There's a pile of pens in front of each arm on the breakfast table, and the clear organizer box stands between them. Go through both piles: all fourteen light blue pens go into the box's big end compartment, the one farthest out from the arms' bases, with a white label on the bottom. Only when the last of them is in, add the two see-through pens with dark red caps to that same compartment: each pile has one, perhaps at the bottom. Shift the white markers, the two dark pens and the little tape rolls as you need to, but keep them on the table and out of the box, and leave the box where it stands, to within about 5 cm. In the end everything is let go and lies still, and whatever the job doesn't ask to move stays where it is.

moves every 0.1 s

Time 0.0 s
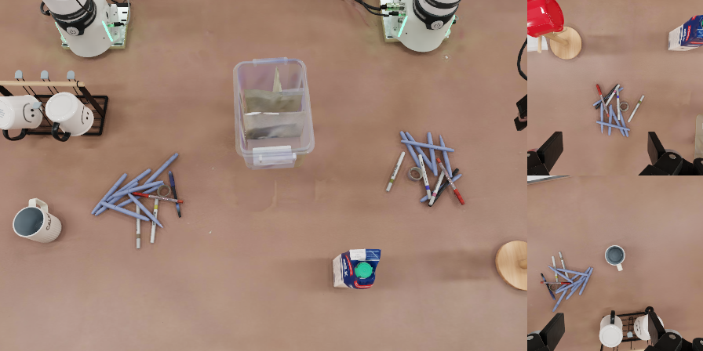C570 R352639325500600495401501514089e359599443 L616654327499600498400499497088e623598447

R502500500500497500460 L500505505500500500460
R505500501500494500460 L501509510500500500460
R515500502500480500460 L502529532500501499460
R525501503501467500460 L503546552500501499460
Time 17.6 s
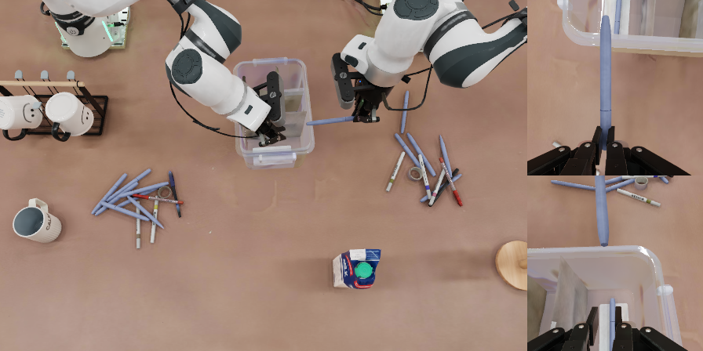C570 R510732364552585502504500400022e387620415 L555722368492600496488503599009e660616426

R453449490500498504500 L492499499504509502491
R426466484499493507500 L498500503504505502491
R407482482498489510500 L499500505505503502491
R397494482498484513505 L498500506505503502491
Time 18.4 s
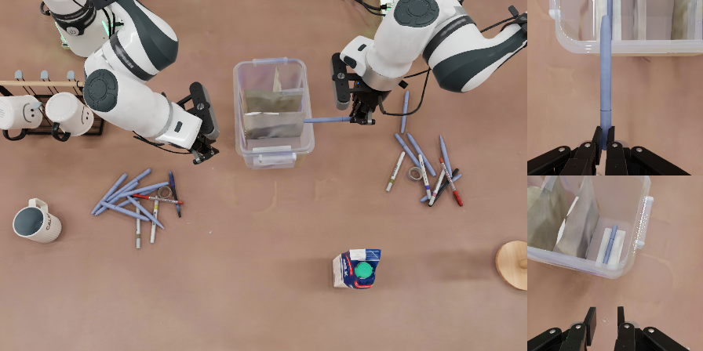C570 R464722350537592513533500406026e369609423 L554722368491600499494500600009e659616425

R398495481492477517500
R396496480492477517500
R395495480491476517500
R395499481490477517500
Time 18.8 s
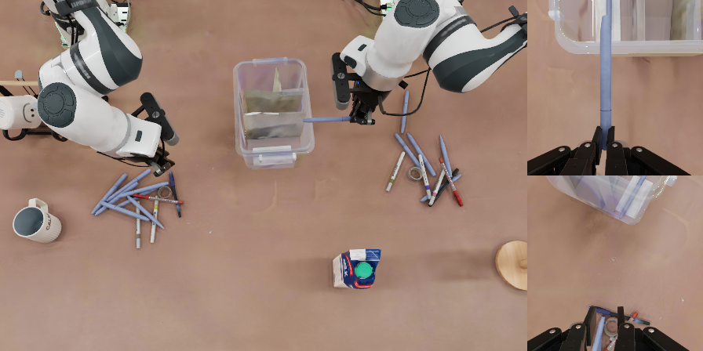C570 R436723342523597513555498416026e365606426 L554722368490600499495500600009e659616425

R395503481490477517500
R395512482489477517500
R396518482489477516500
R410518484490480513500
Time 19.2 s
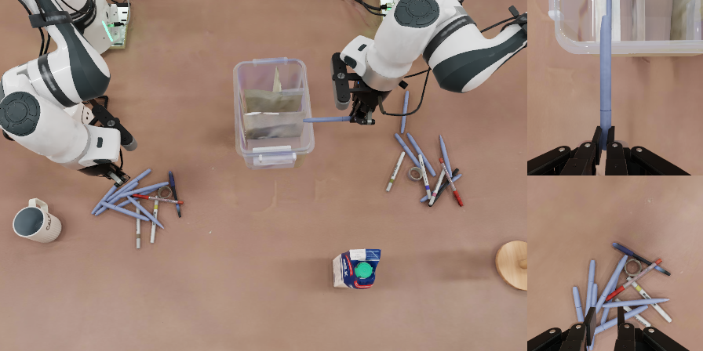C570 R408729334509599506573498432026e361605428 L554722368490600499495500600009e659616425

R424516487491484511500
R449507493493489509500
R469500498495494507500
R483495500497497506500
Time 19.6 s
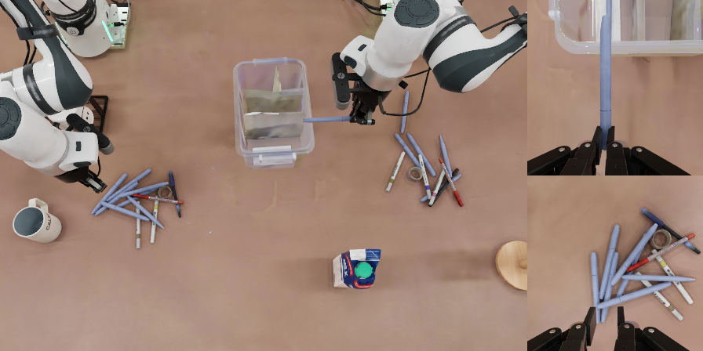C570 R395734332504600502580498440026e359605428 L554722368490600499495500600009e659616425

R488492501497498505500
R488491501498499505500
R488492501498499505500
R488492501498499505500
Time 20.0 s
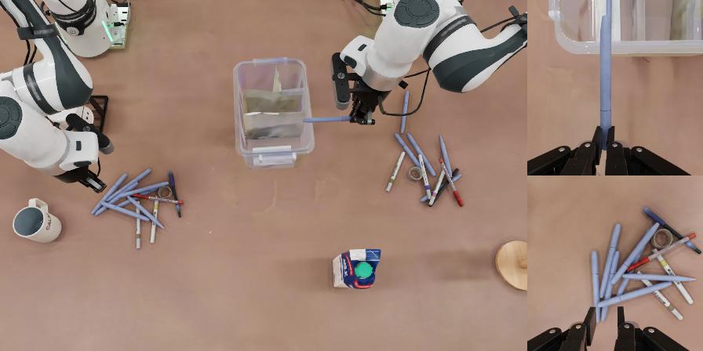C570 R394734331504600501581498441026e359605428 L554722368490600499495500600009e659616425

R489492502498500505500
R491494503499500504500
R495496503
R498498503
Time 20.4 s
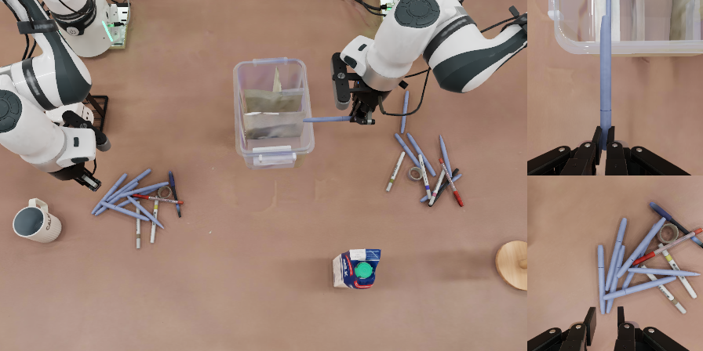C570 R392732332500600499582500442026e360604430 L554722369490600500495500600009e659616425

hold
hold
hold
R501502499
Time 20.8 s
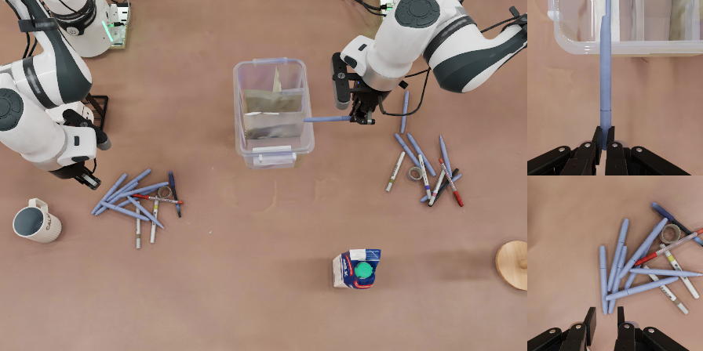C570 R391732332499600500581501442026e360604431 L554722369490600500495500600009e660616425

R501501498
R502501498
R502501498
R502501498
R502501498
R502501498
R502501498
R502501498
R501501498
R501501498
R501502498
R501502499
R501502499
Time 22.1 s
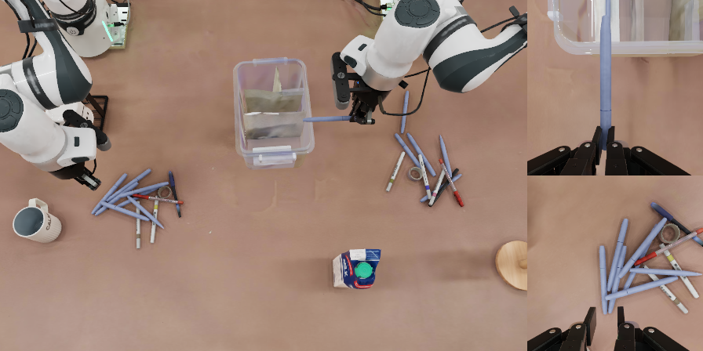C570 R392732332499600500581501442026e360604430 L554722369490600500495500600009e660616425

hold
hold
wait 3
Le491490507
Le482481515
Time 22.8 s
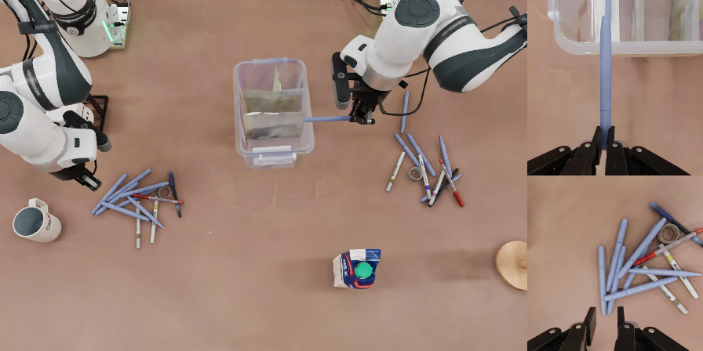C570 R392732332500600500581500442026e360604430 L554721369490599500494499600009e659615426

Le472473523
L502502497e462466529
L504505496498500497491e454462534
L505506496497500496491e450463535
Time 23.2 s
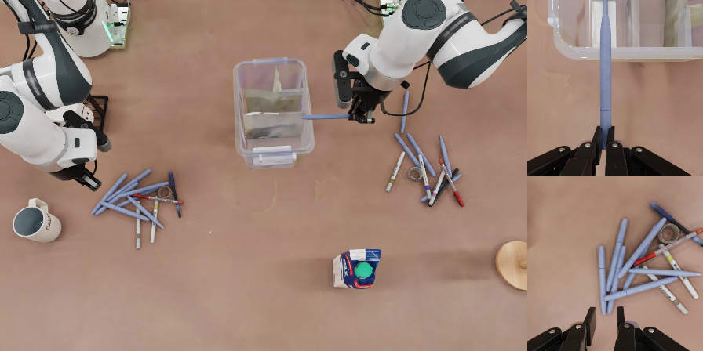C570 R392732332500600500581500442026e360604430 L553721369487599502495497600009e653609431

L504505497497500496491e449467534
L503503497498500497491e452473532
L501501497e457479530
L499499497e462484527
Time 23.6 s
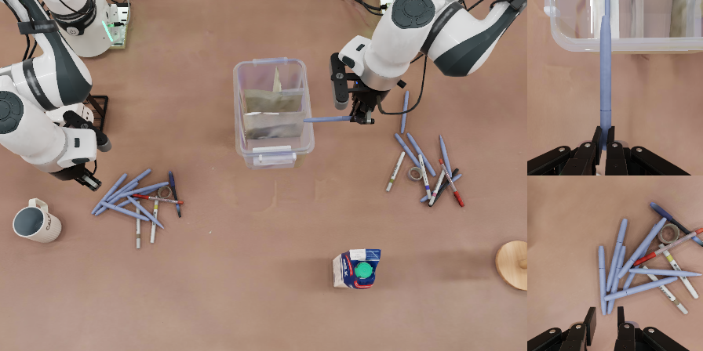C570 R392732332500600500581500442026e360604430 L555723369493600499495500600009e637600441

L498497497e467488526
L497496499501500503491e470491526
L497496500501500503491e471492525
L498497500
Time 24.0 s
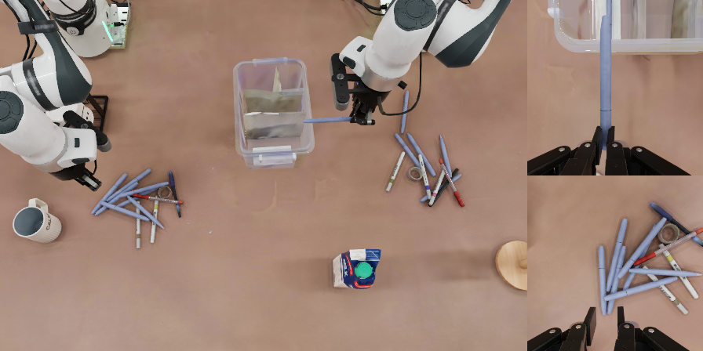C570 R392732332500600500581500442026e360604430 L555722368492600499494500600009e627597449

L498499501
L497500502
L495499504
L496499504
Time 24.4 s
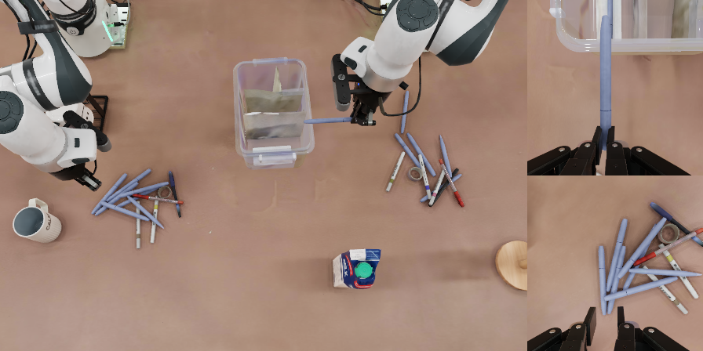C570 R392732332500600500581500442026e360604430 L555722368491600500494500600009e625597450

L497500503
L499500501
hold
hold
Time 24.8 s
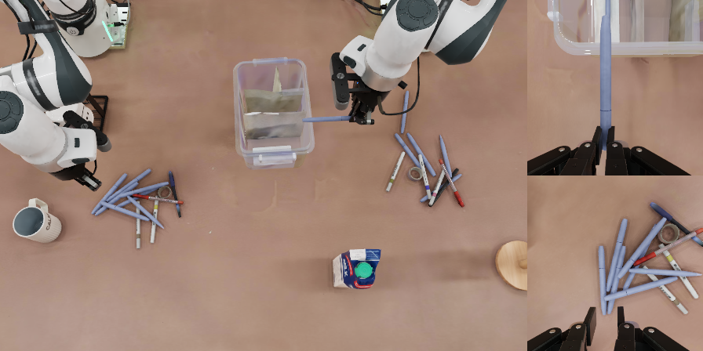C570 R392732332500600500581500442026e360604430 L554722369490600500495499600009e625597451

hold
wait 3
R503500503499501500500 L497500500
R506500506498503501500 L494500499500500499491
R519504518496508503500 L481500498500500494491
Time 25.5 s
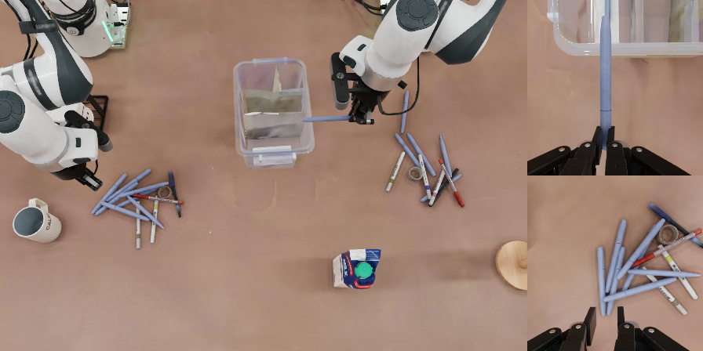C570 R393732332499600500580501440026e360604430 L553722369490600500495499600009e623597450

R531508530493512505500 L468500496500500489491
R544522542491516507500 L454500493500499483491
R550532551490518509500 L445500490500498477491
R543542547491517508500 L440501487500498474491
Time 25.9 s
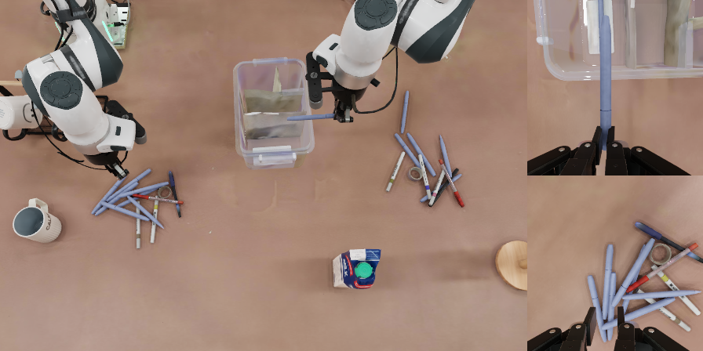C570 R406739343491599494570502429026e365604431 L542721370502600502497498600009e610599449

R535548539492514506500 L439502485499498472491
R519552521495509502500 L439502483499498472491
R509556508498506499500 L441501482498497472491
R504551500500503497500 L447501482498497473491
